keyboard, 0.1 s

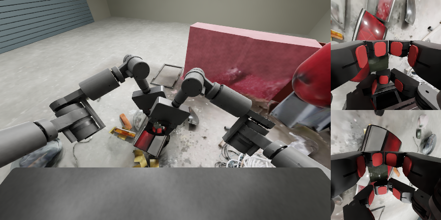R -70 650 346, -42 91 -4, -91 -42 4, 1. L -20 656 458, 26 96 5, 96 -26 -5, 0. Base. Camera 995, 0 77 64, 100 0 0

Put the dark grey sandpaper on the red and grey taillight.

R> x1 B 3 4 -0.1
